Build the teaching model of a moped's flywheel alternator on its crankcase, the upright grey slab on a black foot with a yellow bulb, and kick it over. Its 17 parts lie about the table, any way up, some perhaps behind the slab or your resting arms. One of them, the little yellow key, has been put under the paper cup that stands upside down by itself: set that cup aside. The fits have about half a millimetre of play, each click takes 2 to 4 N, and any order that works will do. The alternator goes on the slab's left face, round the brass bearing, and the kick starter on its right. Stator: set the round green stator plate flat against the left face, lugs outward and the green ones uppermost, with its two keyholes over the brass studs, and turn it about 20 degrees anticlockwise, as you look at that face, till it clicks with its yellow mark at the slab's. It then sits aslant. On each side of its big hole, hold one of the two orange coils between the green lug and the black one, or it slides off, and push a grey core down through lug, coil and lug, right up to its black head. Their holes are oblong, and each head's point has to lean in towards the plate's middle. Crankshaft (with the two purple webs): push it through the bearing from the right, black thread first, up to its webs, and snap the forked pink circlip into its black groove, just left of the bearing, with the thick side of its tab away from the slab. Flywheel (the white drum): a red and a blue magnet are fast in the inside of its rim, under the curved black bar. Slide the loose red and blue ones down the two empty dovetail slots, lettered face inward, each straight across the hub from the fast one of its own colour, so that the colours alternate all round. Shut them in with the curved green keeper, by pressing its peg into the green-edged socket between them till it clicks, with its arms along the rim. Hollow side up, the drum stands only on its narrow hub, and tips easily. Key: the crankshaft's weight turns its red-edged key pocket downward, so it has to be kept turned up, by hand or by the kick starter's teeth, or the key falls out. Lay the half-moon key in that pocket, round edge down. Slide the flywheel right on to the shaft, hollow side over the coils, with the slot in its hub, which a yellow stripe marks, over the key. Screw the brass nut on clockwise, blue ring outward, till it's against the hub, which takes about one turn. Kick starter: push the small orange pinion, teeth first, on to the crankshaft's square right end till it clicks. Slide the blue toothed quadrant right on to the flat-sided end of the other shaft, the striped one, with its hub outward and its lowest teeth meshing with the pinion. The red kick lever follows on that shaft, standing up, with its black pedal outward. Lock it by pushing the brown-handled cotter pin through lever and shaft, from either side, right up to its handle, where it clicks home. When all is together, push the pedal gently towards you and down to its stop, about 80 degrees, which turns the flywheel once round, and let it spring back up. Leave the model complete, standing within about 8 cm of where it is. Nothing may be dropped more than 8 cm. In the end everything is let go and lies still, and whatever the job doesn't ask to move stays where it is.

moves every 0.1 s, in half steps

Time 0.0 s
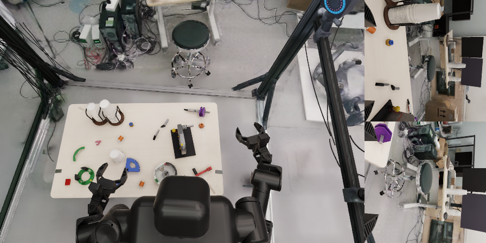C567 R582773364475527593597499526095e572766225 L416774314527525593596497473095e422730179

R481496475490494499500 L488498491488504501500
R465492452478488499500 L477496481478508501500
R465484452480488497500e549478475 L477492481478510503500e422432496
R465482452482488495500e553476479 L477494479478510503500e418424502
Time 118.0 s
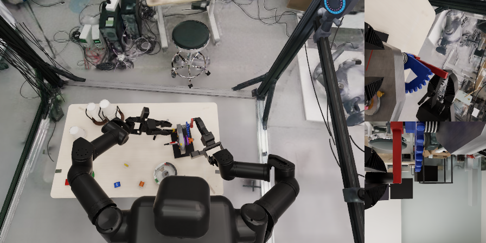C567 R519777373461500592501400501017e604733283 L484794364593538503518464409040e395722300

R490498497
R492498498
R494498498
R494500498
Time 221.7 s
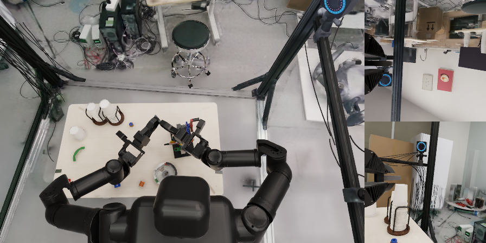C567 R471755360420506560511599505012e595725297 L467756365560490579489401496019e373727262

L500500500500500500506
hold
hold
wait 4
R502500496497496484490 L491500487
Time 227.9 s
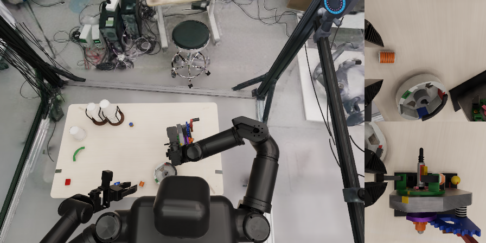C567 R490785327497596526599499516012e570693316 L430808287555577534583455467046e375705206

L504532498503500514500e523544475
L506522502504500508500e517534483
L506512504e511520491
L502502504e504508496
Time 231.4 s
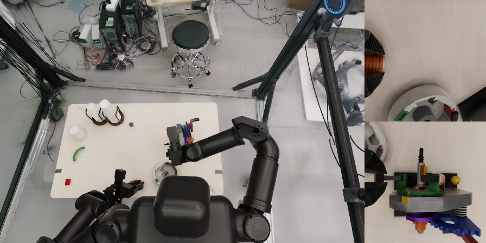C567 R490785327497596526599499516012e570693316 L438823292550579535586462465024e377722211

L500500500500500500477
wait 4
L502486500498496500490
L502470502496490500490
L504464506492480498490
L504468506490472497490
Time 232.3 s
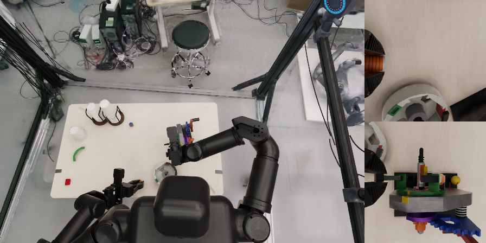C567 R490785327497596526599499516012e570693316 L438818293546581537589460477024e378722208

L507470510488468497490
L511472513486466497490
L515472521488466497490
L517474523488466497490
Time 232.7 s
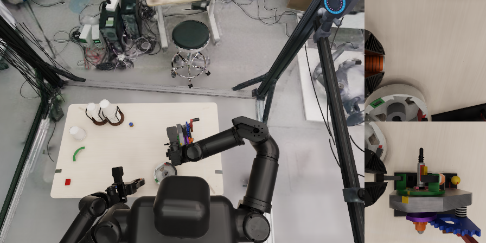C567 R490785327497596526599499516012e570693316 L440813295538584539590458504024e383727204

L523476525488466497490
L524476529488466497490
L528476532488466495490
L530478534488466495490
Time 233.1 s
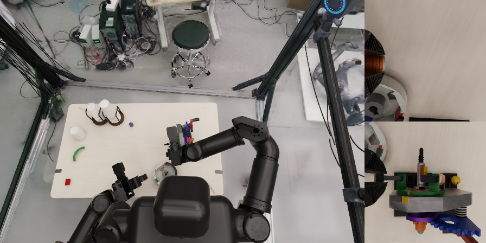C567 R490785327497596526599499516012e570693316 L444809300529588538585459531024e389736205

L534480536488466495490
L538480538488466493490
L540482538489470487490
L542482540491472481490
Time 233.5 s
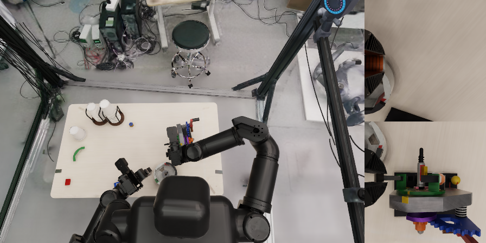C567 R490785327497596526599499516012e570693316 L450806307525590536573458554024e397747209

L538486542493476476490
L538488540496480468490
L532490540498480468490
L530492540498480468490
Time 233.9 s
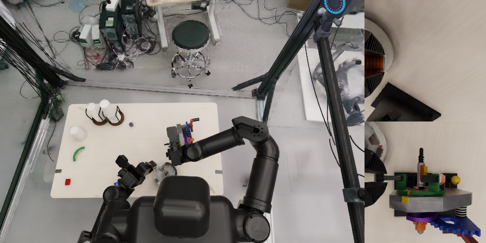C567 R490785327497596526599499516012e570693316 L458803314539584538553446565024e404754212

L532494540498482466490
L532496538496482466490
L532496538496482468490
L532496538496482468490
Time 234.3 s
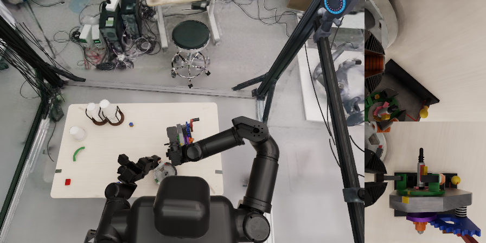C567 R490785327497596526599499516012e570693316 L465802322553574542530438572024e410758214

L530498536496482466490
L528500534496480466490
L526502531496480466490
L528502530496482466490e506506508
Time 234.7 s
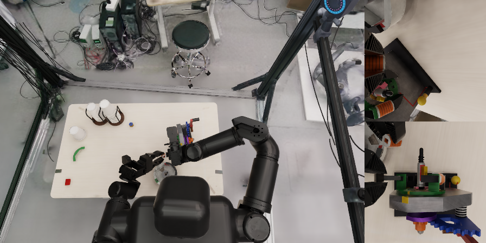C567 R490785327497596526599499516012e570693316 L471801329564560548503435576024e416762215

L525506527496482468490e496502508
L521508521496484468490
L519508519496482468490
L517508519496482468490
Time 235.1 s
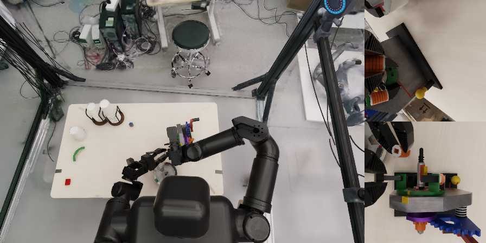C567 R490785327497596526599499516012e570693316 L475802333570545555478439576024e418762216

L515508515496482466490e494500504
L511512513496482466490e482498505
L512516505496486472490
L516512505495488474490
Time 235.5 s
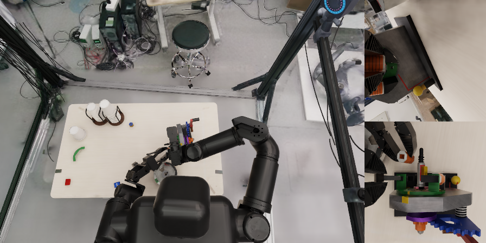C567 R490785327497596526599499516012e570693316 L478804336572530563456449574024e418763216

L510506505499492486490
L510504503500496494490e477496509
L512500503e469496510
L516504501
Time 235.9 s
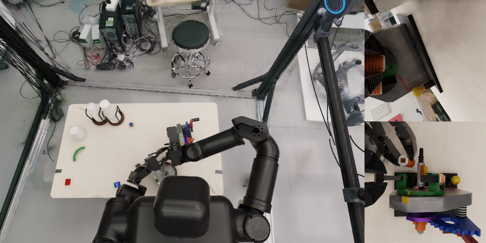C567 R490785327497596526599499516012e570693316 L480804337571526565452451573024e416763217

L518500503498500496490
L512500503
L506500500e490498505
Le488498505
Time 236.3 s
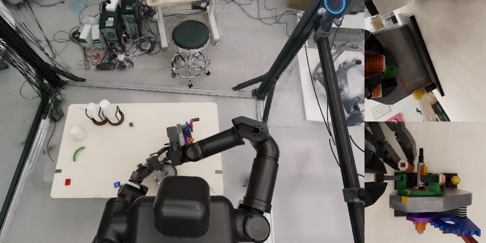C567 R490785327497596526599499516012e570693316 L481805337571526565450453573024e416763218

hold
L502498502
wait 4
L506498500500498500490
L510496501498494498490
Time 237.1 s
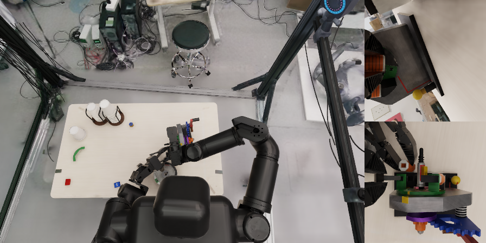C567 R490785327497596526599499516012e570693316 L482804337571526566450453572024e416763218

L512494499
L508498498e488496501
L504500500e482496507
L506500500
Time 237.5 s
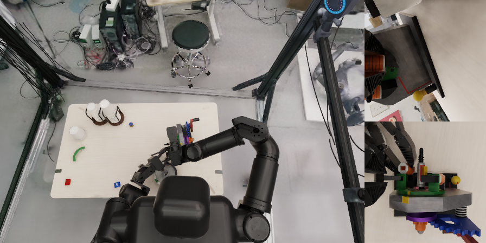C567 R490785327497596526599499516012e570693316 L483804337570526567448454572024e415763218

L508496500
L508496500
L508496500
L500500500
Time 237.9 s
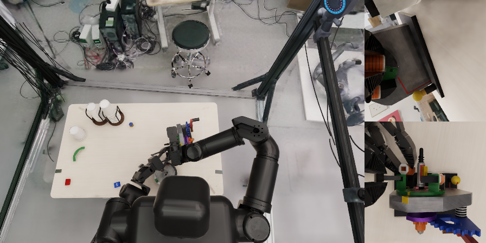C567 R490785327497596526599499516012e570693316 L483804337569526567448454572024e415763218

hold
hold
hold
hold
L500496498500498500490
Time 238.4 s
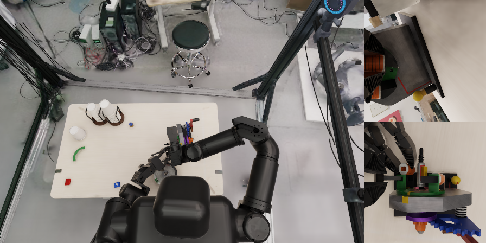C567 R490785327497596526599499516012e570693316 L483804337570526567448454572024e415763218

L500494496
L500496496
L500498498500498500490
L500498500
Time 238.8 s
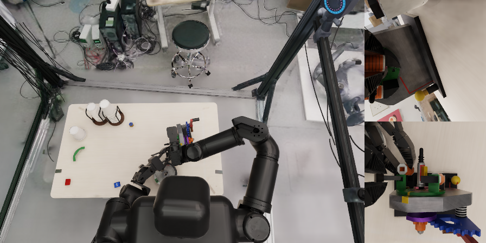C567 R490785327497596526599499516012e570693316 L484804337569526568447454571024e415762218

L502500500
L502500500e490498503
Le488496503
L502500500498500500490
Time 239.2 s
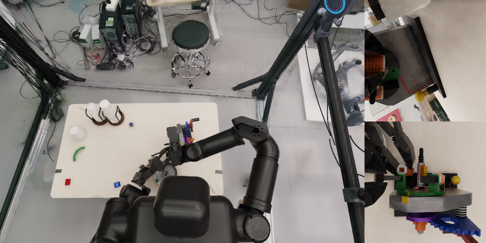C567 R490785327497596526599499516012e570693316 L484804337569526568447454571024e414762218

L504500500
L504500502
L504500502
L506500502
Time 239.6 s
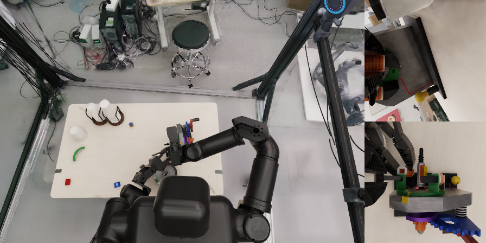C567 R490785327497596526599499516012e570693316 L485804337569526568447454572024e415762218

L508502502
L512502503
L514500505
L510500503
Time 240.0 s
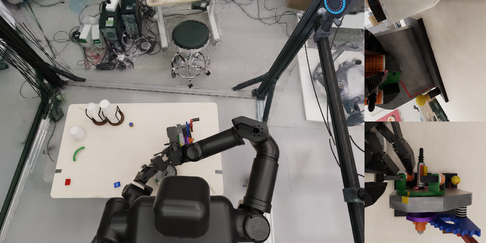C567 R490785327497596526599499516012e570693316 L487804337569526567447455572024e416763219

L506500502e492500508
L506502502e490500507
L508500502
L506500502
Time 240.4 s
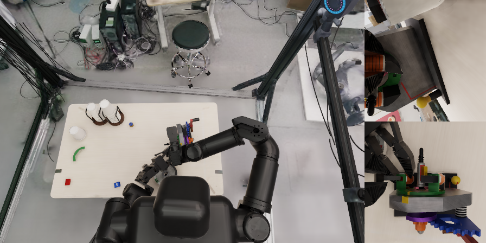C567 R490785327497596526599499516012e570693316 L488804337569526568447455572024e415763220

hold
hold
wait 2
L500500500500498500509
hold
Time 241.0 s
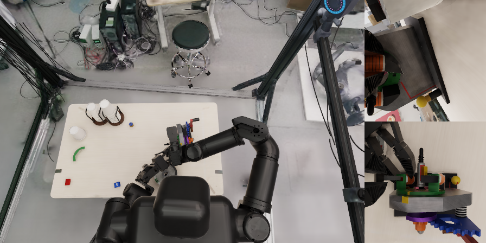C567 R490785327497596526599499516012e570693316 L489804338568526568447454571024e415763220

hold
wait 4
R500504502498502500490
R502508504
R500508504
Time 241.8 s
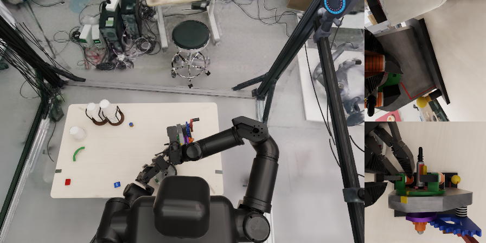C567 R490786328497597526599499515012e570694316 L489804338568526568446455571024e415763219

R500506502
R500506502
R500506502
R500506502
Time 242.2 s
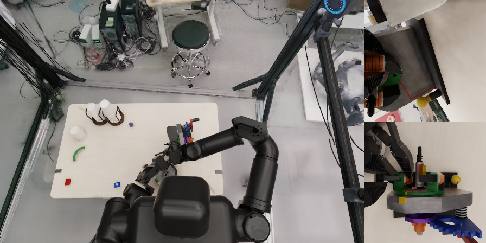C567 R489787328497597525599499515012e570694316 L489804338568526568446455571024e415763219

R502506502e504512498
R502504502e506514498
R500504502
R500504504
